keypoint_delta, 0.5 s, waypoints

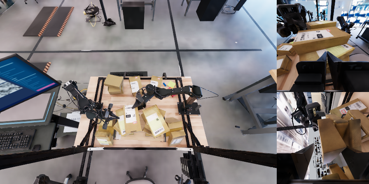R -34 746 214, -75 16 -65, 18 98 3, 69. L -154 756 147, 92 37 -13, -15 2 -99, 0. Camera 1051, -1 90 43, 100 1 0

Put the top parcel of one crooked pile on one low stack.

R499495500508544502492457499 L500500500500500500500500500
